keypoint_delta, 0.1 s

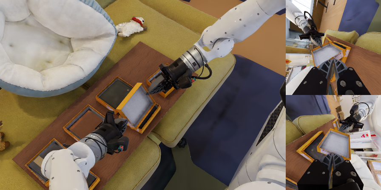R 27 850 580, -78 42 -46, -45 -89 -4, 0. L -62 849 455, 46 51 72, -5 83 -56, 0. Camera 974, 0 83 55, 100 0 0

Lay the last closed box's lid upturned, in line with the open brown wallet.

R477489471508510498504512502 L483491485499508492494511496
